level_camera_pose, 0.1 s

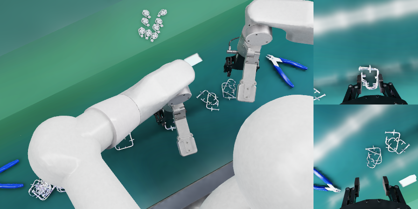R 229 1121 540, 0 100 0, -100 0 6, 46. L 37 1202 429, 0 100 1, -94 0 -34, 33. Camera 1221, 0 93 37, 100 0 0
R557780385500600500400500506046 L509801357500600501406500466033

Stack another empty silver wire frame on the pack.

R557780385500600500400500506045 L509801357500600501406500466046
